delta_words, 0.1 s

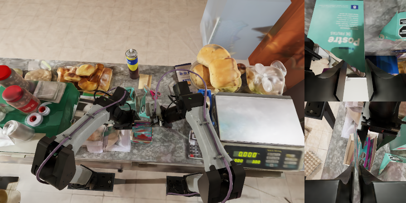R 8 688 220, -84 53 -12, -15 -1 99, 6. L -60 788 253, 35 94 -2, 6 0 100, 33. Camera 894, 1 90 43, 100 -1 0

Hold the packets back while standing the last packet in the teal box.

R right 7 down 20 near 8 tipnear 2 ccw 1 close 6 L right 0 tipaway 0 close 1
